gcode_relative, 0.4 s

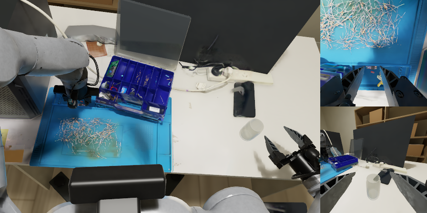R 276 -494 147, 92 37 -14, 37 -93 0, 82. L 460 139 20, 1 0 -100, 6 100 0, 37. Camera 1 0 843, 47 -16 -87, -7 -99 14

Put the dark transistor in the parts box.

T1 G91 G1 X0.0 Y0.0 Z0.0 A0.0 B0.0 C0.0 S82.4
T2 G91 G1 X0.4 Y-0.3 Z-8.5 A0.0 B0.0 C0.0 S37.0
